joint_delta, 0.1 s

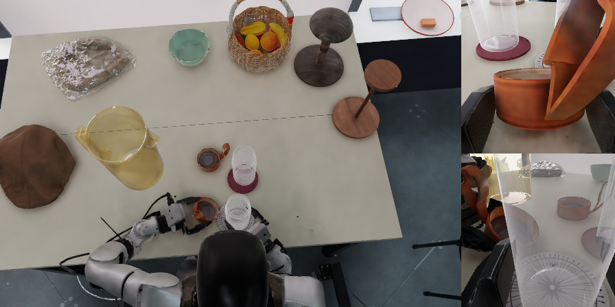R joints 23 -1 13 -16 -6 -17 31, 214 -13 60, 78 63 -1, 63 -78 0, 64. L joints -36 61 -85 16 -62 -50 -31, 232 79 31, 34 -92 -19, -94 -35 1, 67. Camera -3 -5 1077, 36 1 -93, -2 -100 -1

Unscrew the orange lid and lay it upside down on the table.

R503499498494502512501459 L502501498504503497492460
